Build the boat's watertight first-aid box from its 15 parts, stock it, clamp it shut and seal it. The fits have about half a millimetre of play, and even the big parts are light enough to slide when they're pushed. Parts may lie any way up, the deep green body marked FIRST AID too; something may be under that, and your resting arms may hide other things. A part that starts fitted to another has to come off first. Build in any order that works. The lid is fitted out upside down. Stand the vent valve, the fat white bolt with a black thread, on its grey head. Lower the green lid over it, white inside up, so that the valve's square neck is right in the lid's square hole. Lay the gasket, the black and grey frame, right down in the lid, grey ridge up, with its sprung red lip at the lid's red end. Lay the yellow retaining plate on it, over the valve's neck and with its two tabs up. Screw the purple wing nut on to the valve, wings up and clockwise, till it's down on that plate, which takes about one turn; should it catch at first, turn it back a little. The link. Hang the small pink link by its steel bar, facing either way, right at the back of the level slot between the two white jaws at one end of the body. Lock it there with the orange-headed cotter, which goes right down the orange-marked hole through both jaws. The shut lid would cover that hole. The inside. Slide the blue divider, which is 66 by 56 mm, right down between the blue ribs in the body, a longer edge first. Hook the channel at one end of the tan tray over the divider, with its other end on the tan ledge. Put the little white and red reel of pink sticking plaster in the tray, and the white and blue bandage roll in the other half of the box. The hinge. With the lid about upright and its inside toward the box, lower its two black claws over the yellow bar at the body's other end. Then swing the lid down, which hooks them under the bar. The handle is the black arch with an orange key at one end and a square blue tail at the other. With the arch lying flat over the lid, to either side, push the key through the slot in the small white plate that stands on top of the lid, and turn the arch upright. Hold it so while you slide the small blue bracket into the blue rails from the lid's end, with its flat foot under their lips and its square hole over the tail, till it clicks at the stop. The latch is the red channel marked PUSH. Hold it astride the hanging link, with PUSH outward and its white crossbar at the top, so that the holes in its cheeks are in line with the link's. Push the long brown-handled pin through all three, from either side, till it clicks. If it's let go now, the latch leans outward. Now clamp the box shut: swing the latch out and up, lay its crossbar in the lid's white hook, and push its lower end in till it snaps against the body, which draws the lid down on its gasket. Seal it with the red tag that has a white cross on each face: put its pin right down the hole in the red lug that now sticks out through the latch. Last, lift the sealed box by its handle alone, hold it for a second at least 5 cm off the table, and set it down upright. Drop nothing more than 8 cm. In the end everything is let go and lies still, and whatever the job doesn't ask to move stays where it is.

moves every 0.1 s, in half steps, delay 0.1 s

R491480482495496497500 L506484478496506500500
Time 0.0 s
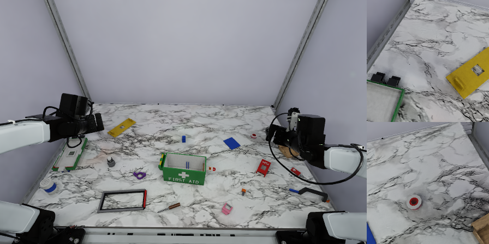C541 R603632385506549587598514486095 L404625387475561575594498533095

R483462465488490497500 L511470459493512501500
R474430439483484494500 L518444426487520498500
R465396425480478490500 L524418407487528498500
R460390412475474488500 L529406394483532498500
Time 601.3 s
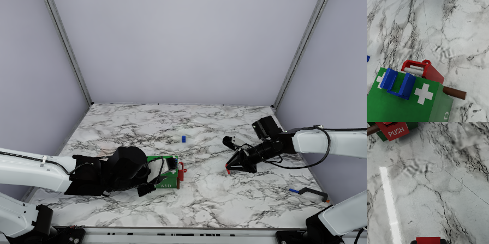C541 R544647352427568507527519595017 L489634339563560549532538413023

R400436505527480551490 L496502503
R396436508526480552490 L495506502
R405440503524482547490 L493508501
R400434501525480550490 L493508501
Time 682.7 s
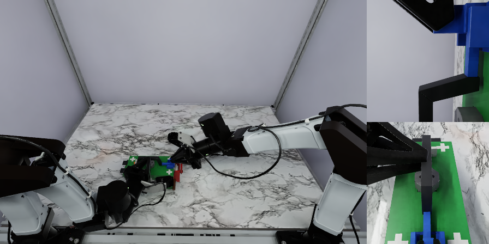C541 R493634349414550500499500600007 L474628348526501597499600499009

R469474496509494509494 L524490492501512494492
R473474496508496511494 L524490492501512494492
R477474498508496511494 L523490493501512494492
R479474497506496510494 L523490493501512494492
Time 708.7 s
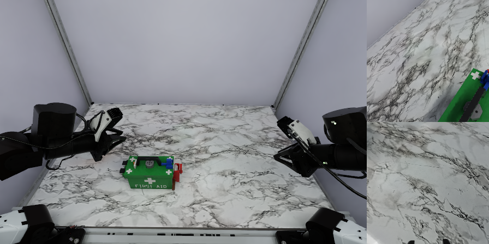C541 R573609335458570558580499560020 L454604351560548564562524425023

L414514457453468500500
L434510466465474499500
L444508464470478499500
L454504467475480497500
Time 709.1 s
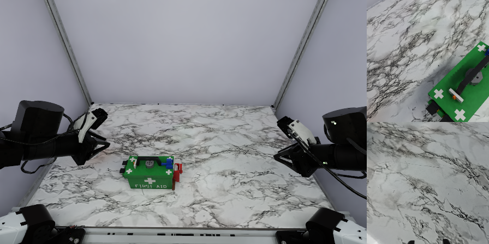C541 R573609335458570558580499560020 L442607345549563561572510432023

L455496469478480496500
L459488474483482494500
L469486481489484495500
L476486482492488494500
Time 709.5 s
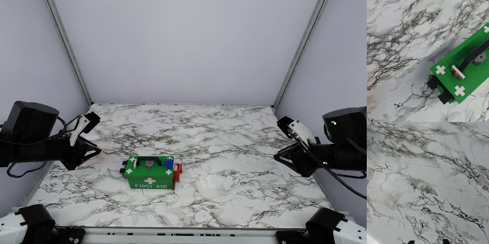C541 R573609335458570558580499560020 L437609342543569558577505437023

L481486484495490493500
L480482486495490493500
L481480489496488494500
L483480490496488494500
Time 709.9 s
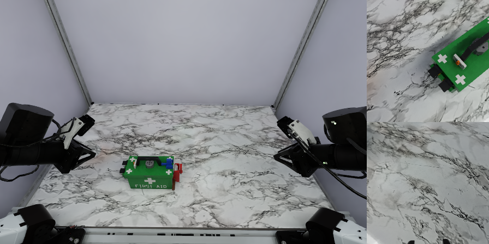C541 R573609335458570558580499560020 L433610339541571557579503439023

L483480490496490494500
L488478492499492493500
L491476496502494492500
L496476500503494493500
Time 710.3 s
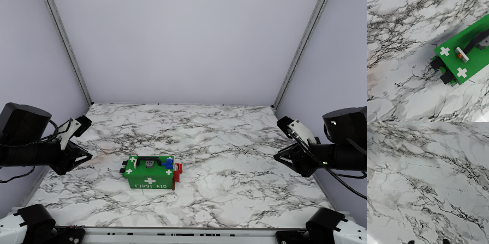C541 R573609335458570558580499560020 L431611337539573555581501442023

L496476503503496493500
L498476504503496493500
L498476504503496493500
L502478501503498493500
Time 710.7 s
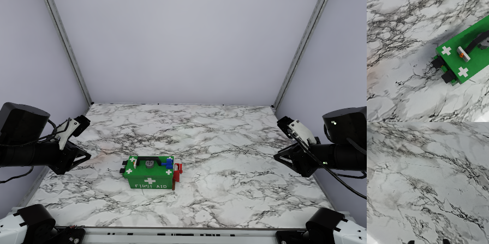C541 R573609335458570558580499560020 L431610338539573556582500443023

L503488499
L501496498
hold
hold
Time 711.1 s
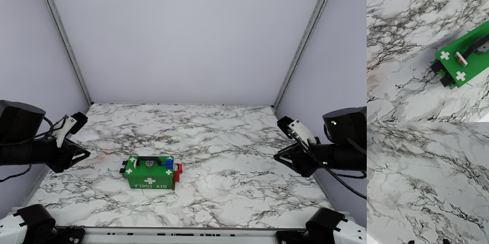C541 R573609335458570558580499560020 L431608337540572557582499443023

hold
hold
hold
hold
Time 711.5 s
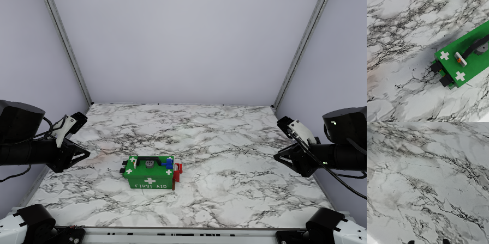C541 R573609335458570558580499560020 L431608337540571557582499443023

hold
hold
hold
hold
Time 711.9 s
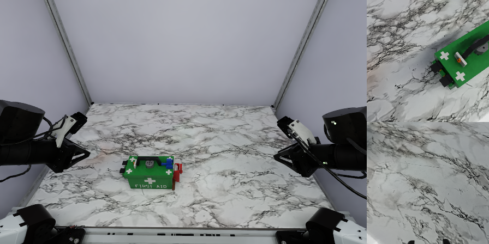C541 R573609335458570558580499560020 L431608337540571557582499443023

hold
hold
hold
hold
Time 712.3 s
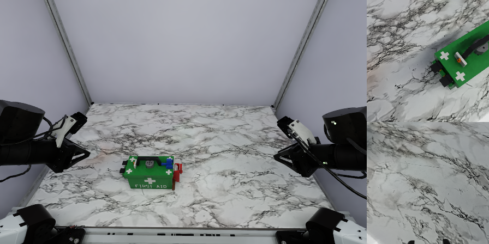C541 R573609335458570558580499560020 L431608337540571557582499443023

done
